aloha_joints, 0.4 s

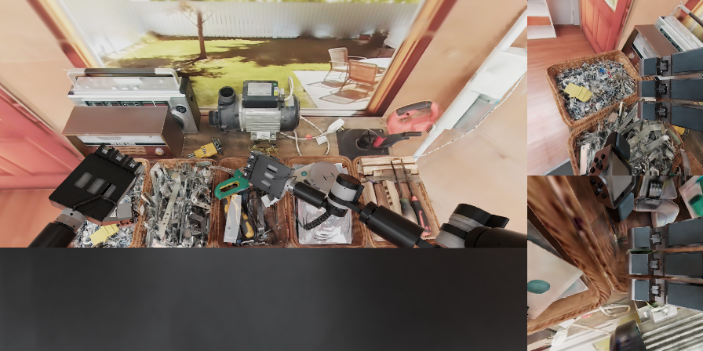R joints 116 -75 -133 -52 -27 -14 11, 451 -28 24, 38 -38 -84, -89 -41 -22, 17, tips -111 -69 128, -92 -89 120, -68 -108 122, -47 -128 116. L joints -71 -33 -13 135 -94 88 -68, 281 348 255, -5 38 -92, 94 34 9, 41, tips -112 65 131, -107 111 131, -84 131 131, -61 150 124. Torso joints 109. Base. Head 0 63. Camera 42 0 864, 45 -1 -89, 0 -100 1
[-1.247, -0.568, -0.218, 2.358, -1.649, 1.533, -1.188, 0.36, -0.112, 0.065, 0.131, -0.107, 0.111, 0.131, -0.084, 0.131, 0.131, -0.061, 0.150, 0.124, 2.022, -1.309, -2.330, -0.915, -0.475, -0.241, 0.186, 0.15, -0.111, -0.069, 0.128, -0.092, -0.089, 0.120, -0.068, -0.108, 0.122, -0.047, -0.128, 0.116, 0.109, 0.000, 0.000, 0.000, 0.000, 1.100]

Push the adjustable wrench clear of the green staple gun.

[-1.247, -0.568, -0.218, 2.358, -1.649, 1.533, -1.188, 0.35, -0.112, 0.065, 0.131, -0.107, 0.110, 0.130, -0.084, 0.131, 0.131, -0.061, 0.150, 0.124, 2.020, -1.317, -2.318, -0.894, -0.476, -0.258, 0.174, 0.14, -0.110, -0.069, 0.128, -0.092, -0.089, 0.121, -0.068, -0.108, 0.122, -0.047, -0.128, 0.116, 0.109, 0.000, 0.000, 0.000, 0.000, 1.100]
